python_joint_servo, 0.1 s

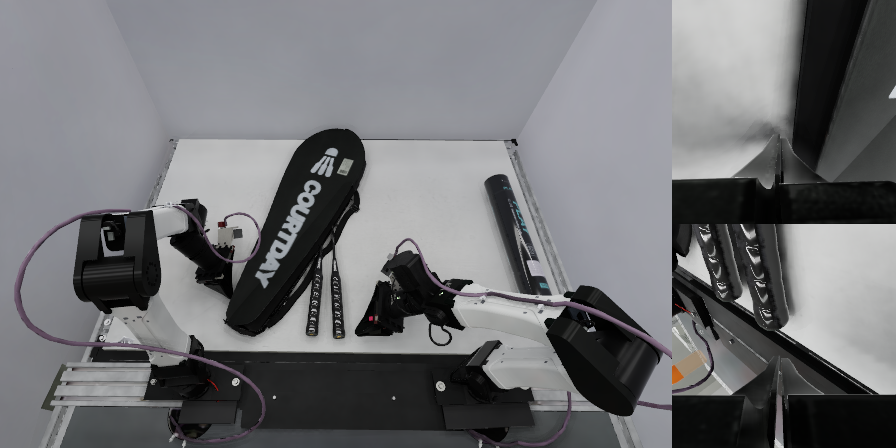R joints 42 71 22 -2 -26 61, 107 -51 52, 9 70 -71, -6 -70 -71, 0. L joints 6 102 53 -51 24 18, 212 270 17, -10 -42 -90, -15 -89 43, 0. Camera -163 -7 854, 57 1 -82, 1 -100 -1
right.servo_j([0.738, 1.239, 0.380, -0.042, -0.459, 1.072])
right.gripper.move(0.000)
left.servo_j([0.104, 1.772, 0.923, -0.896, 0.425, 0.312])
left.gripper.move(0.000)

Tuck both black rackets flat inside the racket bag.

right.servo_j([0.737, 1.239, 0.380, -0.041, -0.460, 1.072])
left.servo_j([0.102, 1.770, 0.926, -0.914, 0.427, 0.313])
